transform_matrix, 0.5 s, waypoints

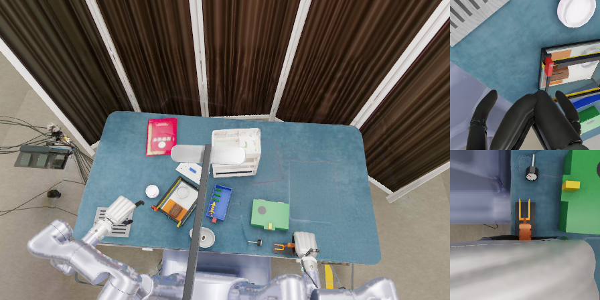R 203 -320 106, -1 35 -94, 100 1 -1, 13, tips -11 99 107, -31 109 139, -31 74 86, -43 74 67, -58 71 57. L 281 347 138, -1 -48 -88, 84 -48 25, 74, tips 26 82 133, 44 141 146, 34 77 77, 47 83 63, 62 81 51. Camera 10 -39 1320, 45 3 -89, 8 -100 1
right matrix: -0.004 1.000 -0.008 0.203 0.936 0.006 0.353 -0.320 0.353 -0.006 -0.936 0.106; gripper: 0.013; thumb: -0.011 0.099 0.107; index: -0.031 0.109 0.139; middle: -0.031 0.074 0.086; ring: -0.043 0.074 0.067; little: -0.058 0.071 0.057
left matrix: 0.540 0.842 -0.006 0.281 0.737 -0.476 -0.479 0.347 -0.406 0.255 -0.878 0.138; gripper: 0.074; thumb: 0.026 0.082 0.133; index: 0.044 0.141 0.146; middle: 0.034 0.077 0.077; ring: 0.047 0.083 0.063; little: 0.062 0.081 0.051

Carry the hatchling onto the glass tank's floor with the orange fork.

right matrix: -0.283 0.950 -0.129 0.295 0.726 0.300 0.618 -0.231 0.626 0.081 -0.775 0.165; gripper: 0.000; index: -0.031 0.109 0.138
left matrix: 0.541 0.841 -0.005 0.281 0.737 -0.477 -0.480 0.347 -0.406 0.256 -0.877 0.138; gripper: 0.080; thumb: 0.026 0.082 0.132
